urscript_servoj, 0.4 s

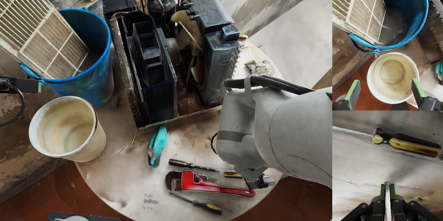R joints 29 8 0 -156 125 183 68, 332 -217 26, 25 8 -97, -30 95 0, 11. L joints 6 -62 6 -161 2 125 12, 343 363 378, 45 1 -89, -1 -100 -1, 90. Camera 99 -25 837, 41 8 -91, 9 -99 -5
servoj([0.5033, 0.1320, 0.0001, -2.7182, 2.1761, 3.2008, 1.1907]) # right
rq_move(223) # right
servoj([0.1023, -1.0880, 0.1055, -2.8088, 0.0270, 2.1886, 0.2045]) # left
rq_move(2) # left

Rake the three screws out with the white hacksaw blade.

servoj([0.4177, 0.0396, 0.0158, -2.8438, 1.7475, 3.0705, 1.1839]) # right
rq_move(255) # right
rq_move(0) # left
